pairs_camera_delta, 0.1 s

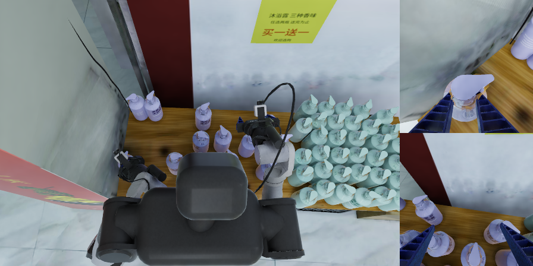R 219 -70 1218, -13 -54 83, 99 -14 6, 103. L -338 126 1322, -56 -29 77, 70 -67 25, 32. Camera 1474, 0 -34 -94

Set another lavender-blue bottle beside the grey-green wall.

L: position x=-2 y=-34 z=-5 rotation rx=+1.2 ry=-0.5 rz=-0.8 grip=-32
